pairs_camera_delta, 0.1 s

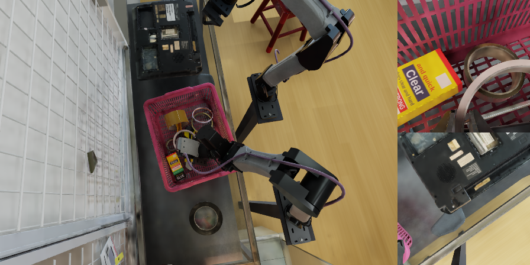R 43 -383 749, -43 3 90, 46 -86 25, 90. L -53 73 896, -74 9 66, 9 -97 24, 9. Camera 928, 0 -27 -96

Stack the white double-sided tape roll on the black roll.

R: position x=+0 y=+0 z=+0 rotation rx=+0.0 ry=+0.0 rz=-0.1 grip=+1 | L: position x=+5 y=+9 z=-71 rotation rx=+1.0 ry=+0.0 rz=+1.0 grip=-9
